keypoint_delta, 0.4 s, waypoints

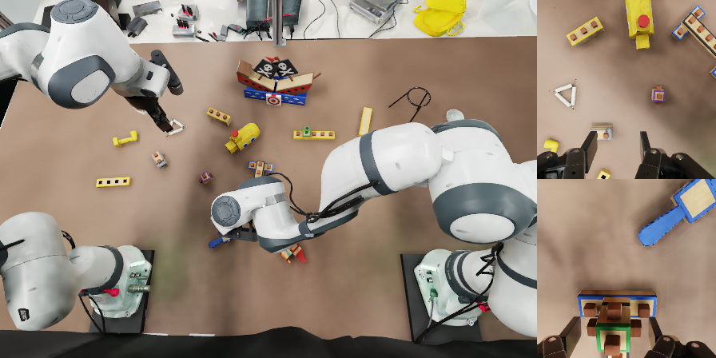R -94 896 203, 6 97 26, -99 1 17, 72. L -327 652 396, 0 100 0, 54 0 -84, 49. Camera 946, -4 95 32, 100 4 0

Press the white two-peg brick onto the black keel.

R517443495485501500516500500
